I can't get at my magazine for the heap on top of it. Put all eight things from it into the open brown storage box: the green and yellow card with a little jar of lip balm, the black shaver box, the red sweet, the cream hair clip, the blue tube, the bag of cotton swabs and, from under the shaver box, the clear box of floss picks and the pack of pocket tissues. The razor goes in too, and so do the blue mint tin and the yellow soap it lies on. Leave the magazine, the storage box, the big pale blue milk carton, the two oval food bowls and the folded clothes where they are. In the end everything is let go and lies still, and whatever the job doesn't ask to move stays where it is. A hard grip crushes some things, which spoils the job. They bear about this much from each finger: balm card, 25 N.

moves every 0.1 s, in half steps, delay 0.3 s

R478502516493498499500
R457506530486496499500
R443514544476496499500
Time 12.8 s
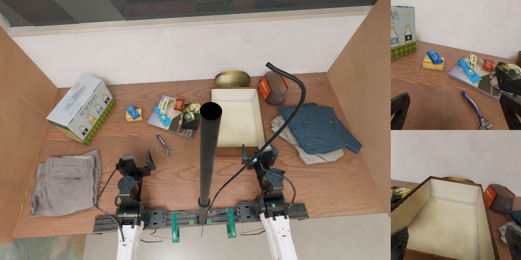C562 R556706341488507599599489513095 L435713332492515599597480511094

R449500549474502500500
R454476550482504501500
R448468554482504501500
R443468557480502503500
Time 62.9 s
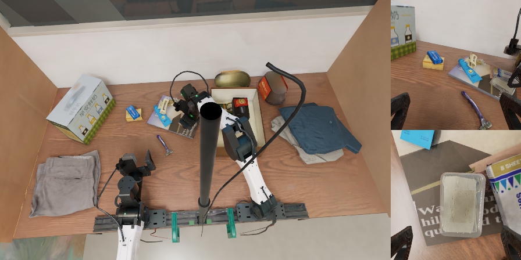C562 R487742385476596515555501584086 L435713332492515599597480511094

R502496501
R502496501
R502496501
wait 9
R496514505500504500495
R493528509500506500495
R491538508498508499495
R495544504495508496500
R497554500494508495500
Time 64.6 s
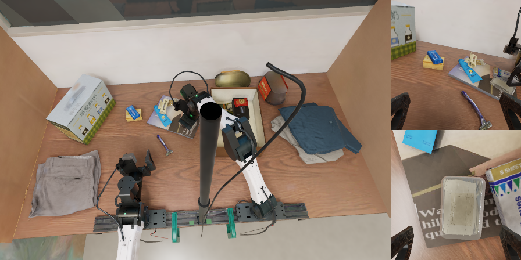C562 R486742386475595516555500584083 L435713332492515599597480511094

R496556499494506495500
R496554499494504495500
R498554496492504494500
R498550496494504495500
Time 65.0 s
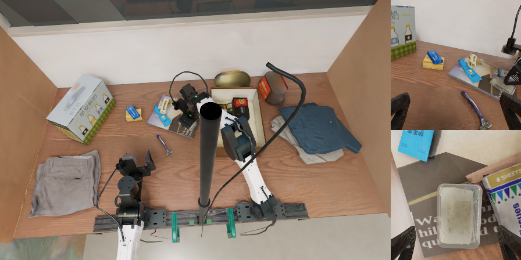C562 R484743388474595518556500583080 L435713332492515599597480511094

R494544498496504495500
R494544498496504495500
R498544493495502494500
R502544494493502492500
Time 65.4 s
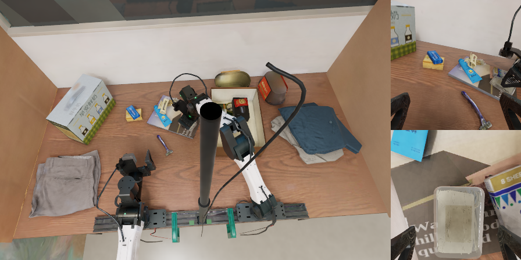C562 R484746389474595518557500582080 L435713332492515599597480511094

R504538495495504494500
R504536495495504494500
R504536495495504494495
R502536494495504494495
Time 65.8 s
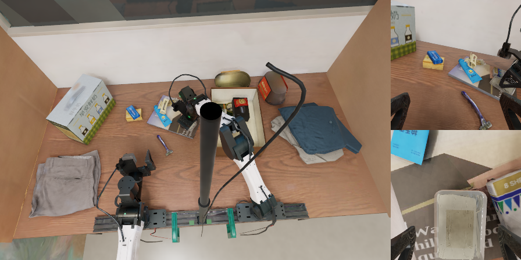C562 R483747389474595518557500582080 L435713332492515599597480511094

R502530494496502495493
R500516497498502496493
R502504501498502499493
R502502501500500500493
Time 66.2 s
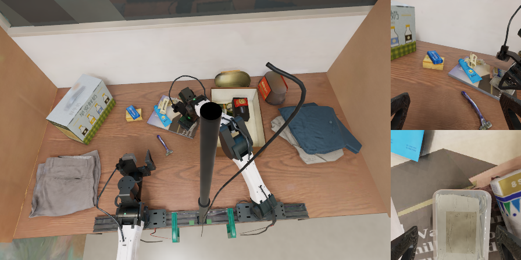C562 R483751388475595516557501582074 L435713332492515599597480511094

R503502500500500500493
R503502500498500499493
R501502498498500499493
R501502498498500499493
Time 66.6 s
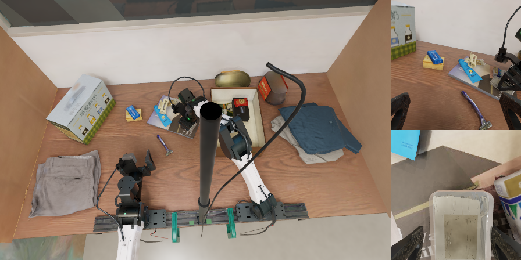C562 R483752388476596516558501581064 L435713332492515599597480511094

R501502498500500500494
R501502498500500500495
R501502498498500499495
R501502498498500499506
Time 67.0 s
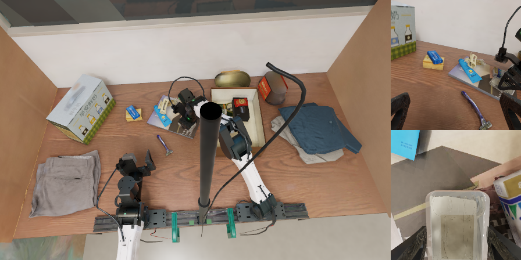C562 R483752388476596516558501581058 L435713332492515599597480511094

R500486503
R498470506
R501440506502504501500
R504414505504508505500
R513384500508520509500
R517350501515528514500
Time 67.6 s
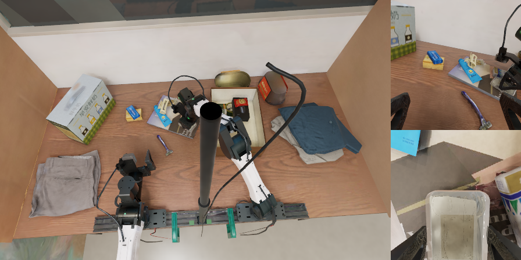C562 R483750387478597513558502581058 L435713332492515599597480511094

R533320500517538518500
R530358498515530514500
R542378492510532513500
R575406488503538510500
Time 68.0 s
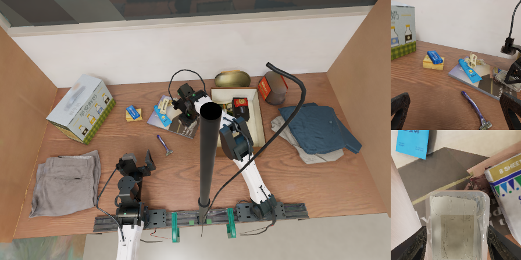C562 R485739386477596515565503576058 L435713332492515599597480511094

R605402485501546508500
R616408494505546509500
R612422496507544511500
R602446493505538509500
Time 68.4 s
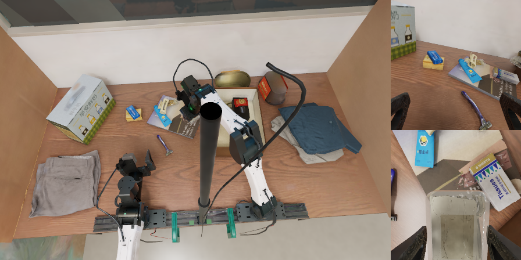C562 R488724384475594522573504568058 L435713332492515599597480511094

R598470495504536508500
R598482495502536507500
R599484496504534505500
R596492496504534505500
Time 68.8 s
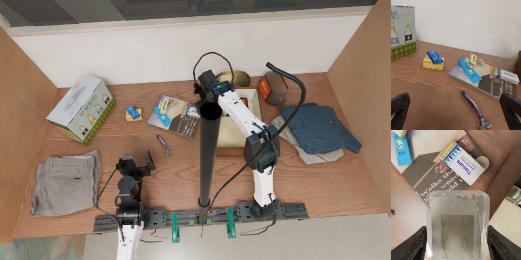C562 R506714383477593528587507548058 L435713332492515599597480511094

R595500498504532505500
R592506495504532505500
R582522498502532504500
R571534499499530504500
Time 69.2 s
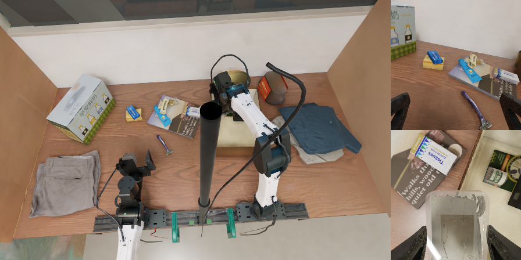C562 R519715383480593529593509534058 L435713332492515599597480511094

R563542501499530504500
R546554503498528503500
R532566504496528502500
R522576504493526502500
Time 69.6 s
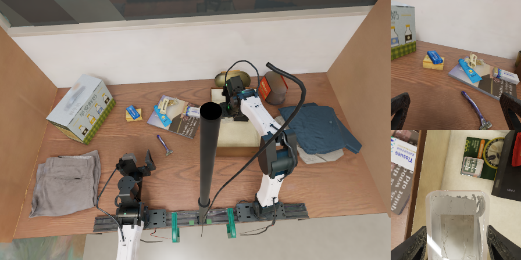C562 R532723384484594531598511517058 L435713332492515599597480511094

R513590503490520500500
R509584502488516499500
R504570501491510498500
R504546498495508496500
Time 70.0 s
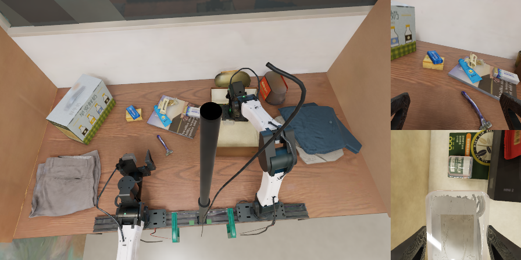C562 R535733386485594532599514506058 L435713332492515599597480511094

R504536498498506499500
R501534498
R498536496
R499536492
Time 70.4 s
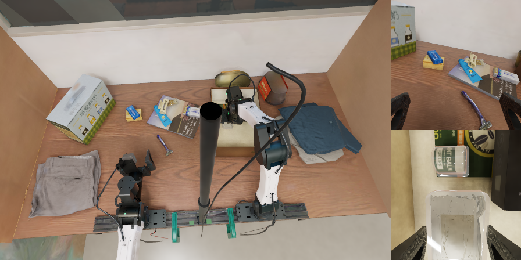C562 R535743387487595528599513500058 L435713332492515599597480511094

R498530493
R499520492
R499518492
R499520492
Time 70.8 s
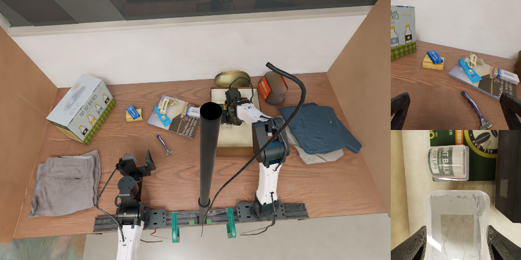C562 R535747388487595529599514499058 L435713332492515599597480511094

R498524493
R499524492
R500518490
R503512490
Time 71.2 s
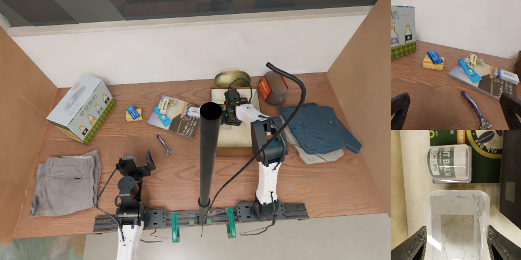C562 R534749389487595529599514499058 L435713332492515599597480511094

R502508491
R502508491
R502504494
hold
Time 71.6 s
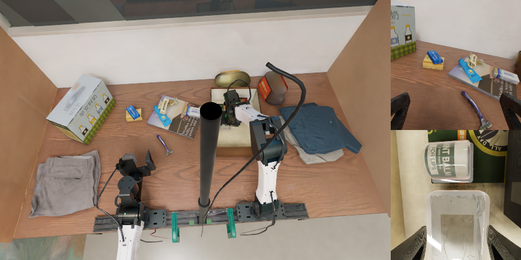C562 R534751389487595529599514499058 L435713332492515599597480511094

hold
hold
hold
hold
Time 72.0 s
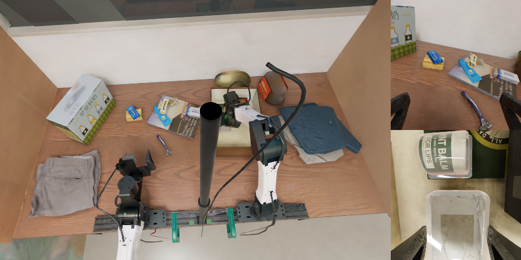C562 R534752388488595528599513498058 L435713332492515599597480511094

R500496500
R500496500
R500496500
R499494502
R499494502
R499494502
R499496502
R499496502
R499496502
R499496502
R500496500
R499496502
R500496500
R500496500
R500496500
R499496502501500498514
R500498500500500500514
R500500500500500500508
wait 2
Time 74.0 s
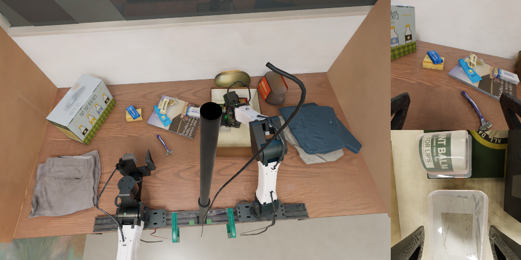C562 R534752388488595528599513499067 L435713332492515599597480511094

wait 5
R504474495
R507446491
R511406489507496501500
R511376496520494503500
R508370499529480502500
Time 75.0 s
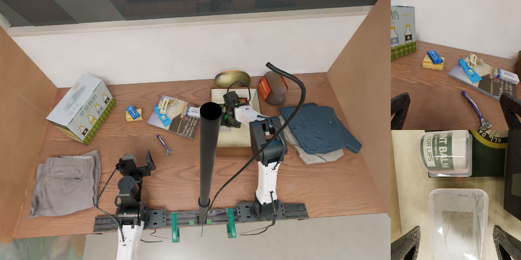C562 R534751386489596527599512498071 L435713332492515599597480511094

R506384492527468498500
R500410487521460493500
R493426489517454491500
R470436502516450489500
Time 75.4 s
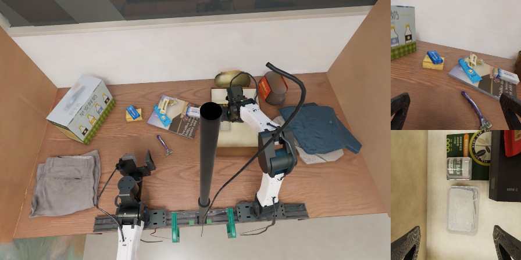C562 R534730386486591539599514505071 L435713332492515599597480511094

R451434515517448491500
R431440533519446492500
R413454537517442491500
R405484538510440490500
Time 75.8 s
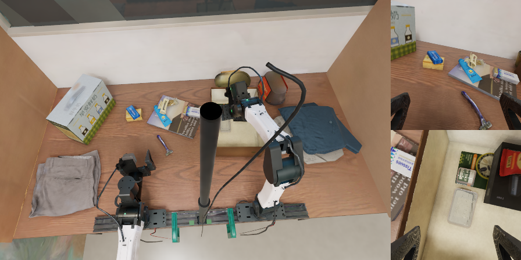C562 R534720384483588544597508522071 L435713332492515599597480511094

R406512536504442488500
R409526536503442487505
R411528537503442487505
R411534537500440487506
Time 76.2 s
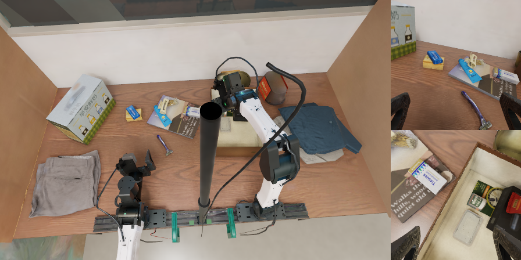C562 R522710391474584548587499549071 L435713332492515599597480511094

R413544537497440488500
R420558532494440488505
R425570528493440489500
R445554518495454494500
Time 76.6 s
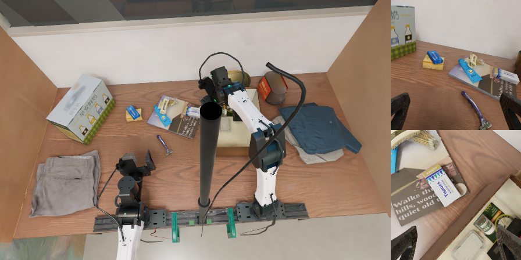C562 R509713397469586541571492570078 L435713332492515599597480511094

R455560513495456496500
R463562509494460498500
R464568507494460498500
R469572501493464499500
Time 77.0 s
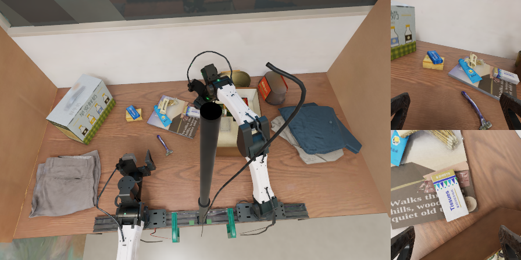C562 R500722402467589530552491585082 L435713332492515599597480511094

R473562499496470502500
R477550497498474503500
R478542498499478504500
R481546498496480505500
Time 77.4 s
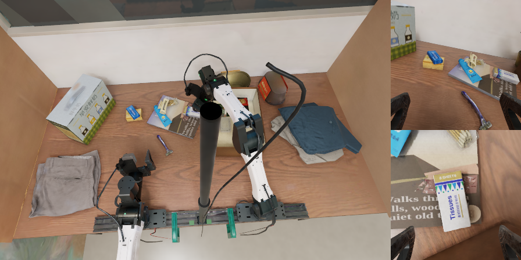C562 R497730403465591524538491592082 L435713332492515599597480511094

R484554495493482502500
R486558492493484502500
R486554495493486502500
R488552493493486502500
